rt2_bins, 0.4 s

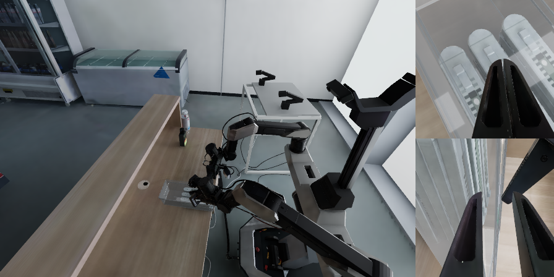R 490 -62 82, 26 94 -20, 5 19 98, 17. L 560 4 86, 71 -46 -52, -54 -84 0, 0. Camera 422 538 864, 8 -78 -62, -99 -11 0

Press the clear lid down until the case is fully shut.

0 126 121 129 128 128 128 218 128 128 128 128 128 128 255
